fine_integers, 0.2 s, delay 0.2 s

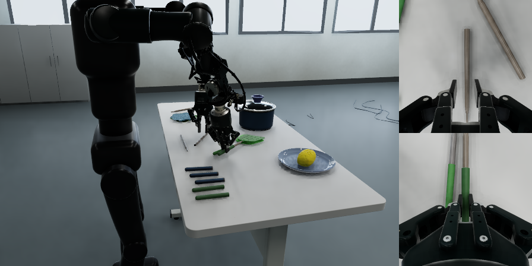R 386 -123 28, 21 18 -96, 65 -76 0, 13. L 339 64 40, -5 -16 -99, -85 53 -5, 29. Camera 69 -1220 509, 18 92 -35, 98 -19 0
38644,-12295,2751,-28260,-10519,-3965,1308,33947,6424,3950,14544,-26409,1805,2936

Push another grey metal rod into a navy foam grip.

38883,-11851,1864,-28212,-10535,-3972,0,34073,6514,3935,14548,-26439,1822,2966
